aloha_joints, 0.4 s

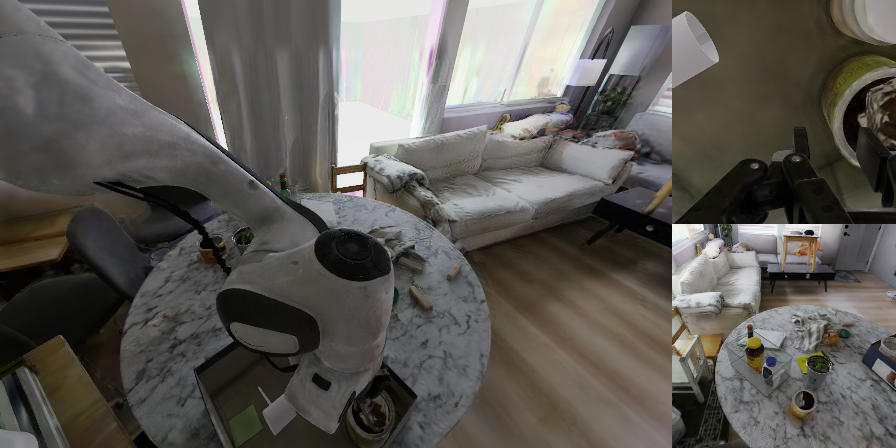R joints -11 24 -37 -119 24 138 67, 397 -426 111, 1 1 -100, 75 -67 0, 36. Camera 240 -518 606, 67 47 -57, 58 -82 0
[-0.191, 0.427, -0.648, -2.084, 0.425, 2.409, 1.176, 0.41]

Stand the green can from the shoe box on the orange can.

[-0.210, 0.480, -0.627, -2.050, 0.437, 2.419, 1.149, 0.41]
